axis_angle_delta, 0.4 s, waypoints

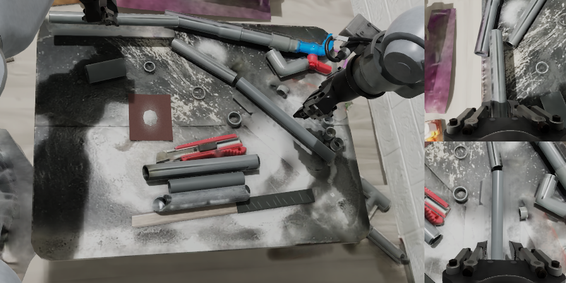R 525 -189 76, 15 15 -98, 71 -70 0, 31. L 713 138 61, 21 -37 -90, -98 -1 -22, 21. Camera 156 193 863, 35 -24 -90, -10 -97 22

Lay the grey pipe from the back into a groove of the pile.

right position: 0.0 0.0 0.0; rotation: 0.58 -0.36 -0.73 0.1; gripper: 3.2
left position: -10.8 -5.3 0.9; rotation: -0.01 0.97 0.23 4.4; gripper: 1.4
